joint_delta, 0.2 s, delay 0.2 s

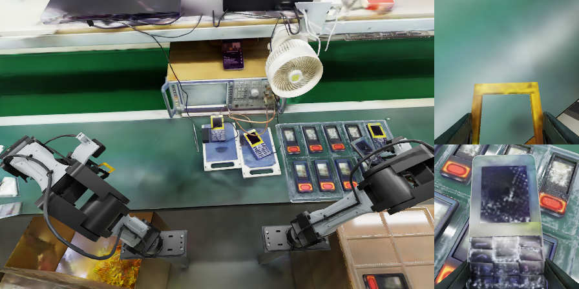R joints -74 109 80 -65 -44 -99, 204 -520 116, 65 24 -72, 38 -92 3, 54. L joints 55 88 70 -76 29 93, 206 388 153, 36 -32 -87, -60 -80 4, 53. Camera -129 16 842, 51 -1 -86, -4 -100 -2

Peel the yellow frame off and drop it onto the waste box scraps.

R449580574568529615459 L613538502510432531498
